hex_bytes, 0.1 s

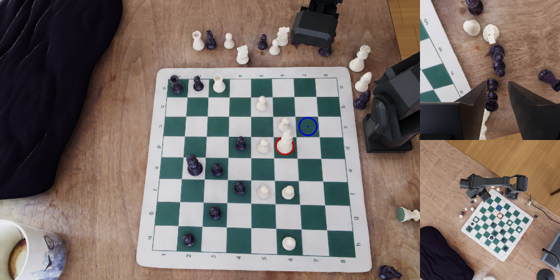R 146 520 417, 2 100 -1, 34 1 94, 24. Camera 578, -8 93 37, 100 8 0

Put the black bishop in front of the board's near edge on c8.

7E77FC8087FE7F3809B59
